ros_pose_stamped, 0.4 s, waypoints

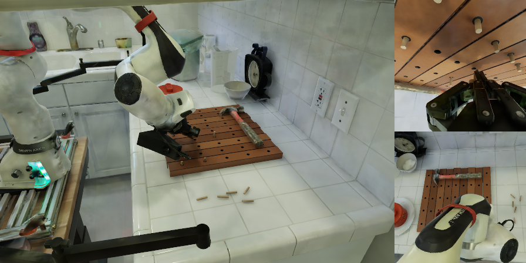R 487 -86 49, 50 49 -72, -70 71 0, 4. Camera 344 -796 500, 19 83 -52, 97 -23 0
pose: {position: {x: 0.4865, y: -0.0856, z: 0.0494}, orientation: {x: -0.353, y: 0.857, z: 0.142, w: 0.348}}
gripper: {position: 0.0042}

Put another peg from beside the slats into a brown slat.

pose: {position: {x: 0.4925, y: -0.0866, z: 0.0446}, orientation: {x: -0.355, y: 0.857, z: 0.143, w: 0.347}}
gripper: {position: 0.0003}
